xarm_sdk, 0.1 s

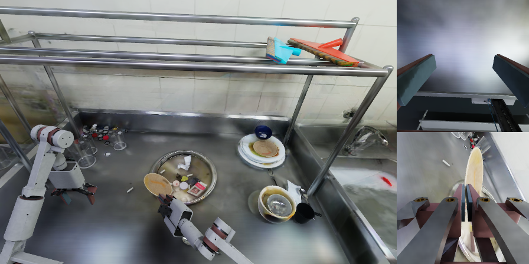R 570 127 111, 77 51 -39, 60 -37 71, 3. L 526 411 135, 1 0 -100, 4 -100 0, 78. Base. Camera 111 -3 760, 81 -1 -58, 0 -100 2
right.set_servo_cartesian([570.3, 126.7, 111.0, 118.7, -36.4, 105.8])
right.set_gripper_position(28)
left.set_servo_cartesian([525.7, 411.5, 135.3, -179.8, -0.4, 2.2])
left.set_gripper_position(850)
base.move(0.0, 0.0, 0.0)

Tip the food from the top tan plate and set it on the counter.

right.set_servo_cartesian([543.4, 125.2, 95.3, 114.5, -26.2, 116.4])
right.set_gripper_position(0)
left.set_servo_cartesian([525.6, 411.5, 135.2, -179.9, -0.3, 2.1])
